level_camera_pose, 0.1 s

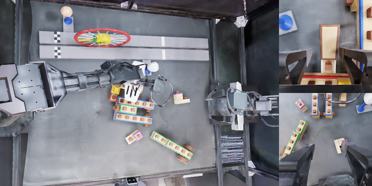R 426 631 0, -58 82 -3, 10 10 99, 50. L 203 829 94, 27 96 -5, -22 1 -97, 49. Camera 870, 27 96 7, 96 -27 0
R607658250442582497510510599050 L551707273527596495478501403049

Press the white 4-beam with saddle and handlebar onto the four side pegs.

L550711272525597494477500403050
